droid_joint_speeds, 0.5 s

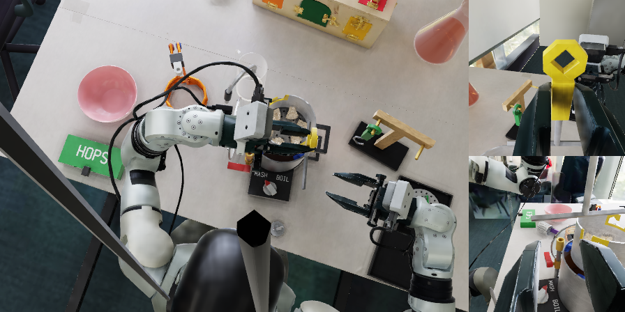R joints -31 -72 10 -7 70 10 74, 235 -102 239, -3 100 -5, 100 3 0, 29. L joints -68 41 -1 -23 -87 66 -7, 262 -23 328, 27 -96 -3, -96 -27 0, 16. Camera 87 24 936, 18 7 -98, 38 -92 0

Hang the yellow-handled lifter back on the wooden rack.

[0.00, 0.00, 0.00, 0.00, 0.00, 0.00, 0.00, 0.65, 0.24, -0.10, -0.37, -0.07, 0.54, -0.24, -0.55, 1.00]
